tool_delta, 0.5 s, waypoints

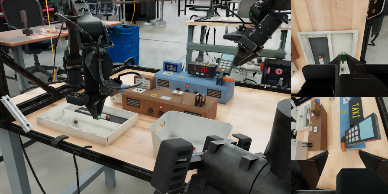R 340 265 963, -54 84 7, 52 27 81, 79. L -149 355 731, 0 100 0, -50 0 -87, 13. Camera 426, 0 38 92, 100 1 0

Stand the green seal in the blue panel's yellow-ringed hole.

R500500500500500500501 L499500452500500500487
